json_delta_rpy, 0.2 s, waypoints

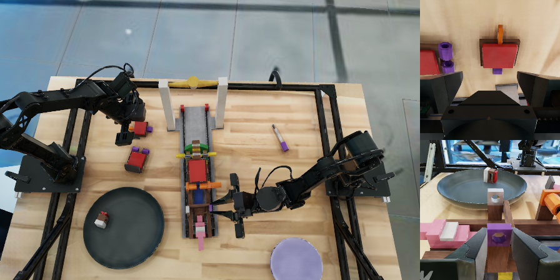R -117 -30 95, -7 96 -25, 100 7 0, 20. L 169 234 54, 0 -39 -92, 100 -3 2, 77. Camera -307 -1 1037, 40 -1 -92, 1 -100 2

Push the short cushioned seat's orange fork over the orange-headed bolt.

{"right": {"position": {"x": -0.7, "y": -0.2, "z": -0.3}, "rotation": {"roll": -0.4, "pitch": -0.4, "yaw": 0.3}, "grip": 0.00}, "left": {"position": {"x": 3.4, "y": 3.8, "z": -1.1}, "rotation": {"roll": 1.4, "pitch": 0.2, "yaw": -0.5}}}
